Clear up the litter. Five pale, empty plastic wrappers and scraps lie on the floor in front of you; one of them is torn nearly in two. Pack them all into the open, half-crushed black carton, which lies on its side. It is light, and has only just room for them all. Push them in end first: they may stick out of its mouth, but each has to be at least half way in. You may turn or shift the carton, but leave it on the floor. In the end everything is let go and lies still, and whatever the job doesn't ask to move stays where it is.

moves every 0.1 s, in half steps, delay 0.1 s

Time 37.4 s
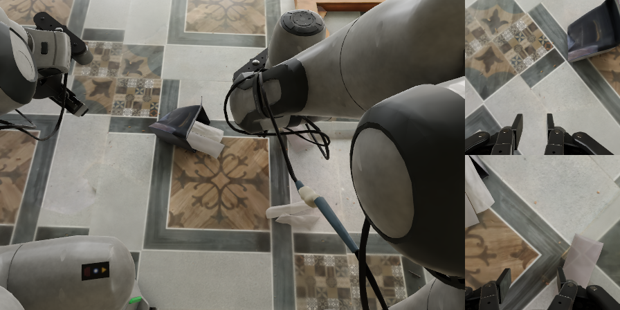C565 R530701358499600503576499565061e546553275 L421670352513598516576500436033e438546241

R603566486503550506506
R572574493501536504500
R541574502500520502500
R521570507500510502500
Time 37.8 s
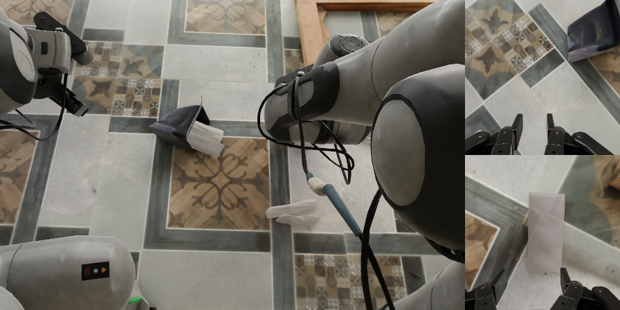C565 R548708355498600505590499545068e550554277 L421670352513598516576500436033e438546241

R508552511
R500532512
R498518514
R499508518
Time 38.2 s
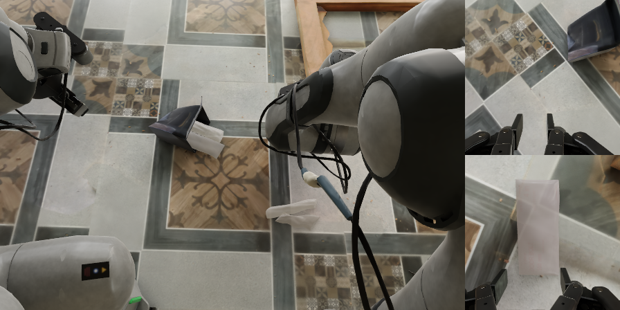C565 R550715354499600505591499542068e550557282 L421670352513598516576500436033e438546241

R501506518
R501506518
R502508514
R502508510
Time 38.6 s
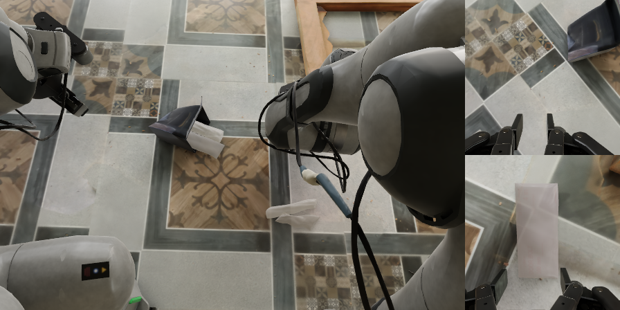C565 R549715355498600506591500541068e550558283 L421670352513598516576500436033e438546241

R501508504
R498504500
hold
hold
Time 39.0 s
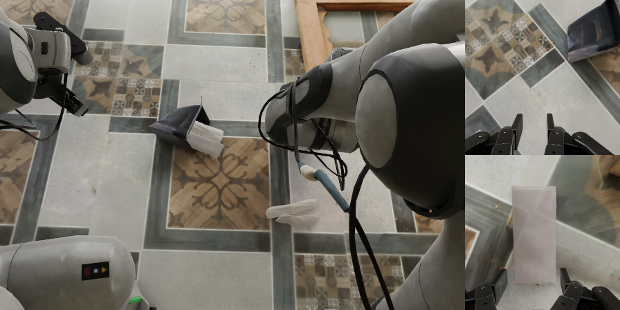C565 R550716356497600506591500542068e550559284 L421670352513598516576500436033e438546241

R500496498
R500496498
R500496498
R500496498
R500496498
R500496498
R500496498
R502506500
R502516502
R504518499
R504520499
R502518500
R502516502
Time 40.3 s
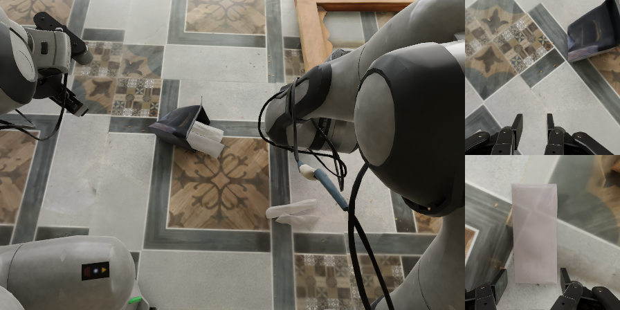C565 R550717355497600505591500542068e550559285 L421670352513598516576500436033e438546241

R501514504
R501512506
R501512506
R501510506
R503506508502500500460
